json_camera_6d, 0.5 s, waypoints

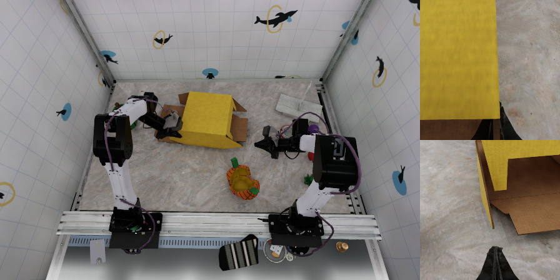R 202 20 987, -86 0 51, 29 -82 49, 0. L -136 -20 1019, 72 45 53, -16 85 -50, 2. Camera 946, -3 -50 -87
{"right": {"position": [0.202, 0.020, 0.987], "rotation": [-0.414, -0.571, -0.708, 0.291, -0.821, 0.492], "gripper": 0.000}, "left": {"position": [-0.136, -0.020, 1.019], "rotation": [0.672, -0.275, -0.687, -0.164, 0.850, -0.501], "gripper": 0.002}}

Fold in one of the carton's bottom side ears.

{"right": {"position": [0.163, 0.061, 1.005], "rotation": [-0.414, -0.581, -0.701, 0.345, -0.813, 0.469], "gripper": 0.000}, "left": {"position": [-0.136, -0.020, 1.019], "rotation": [0.673, -0.273, -0.688, -0.164, 0.852, -0.498], "gripper": 0.000}}
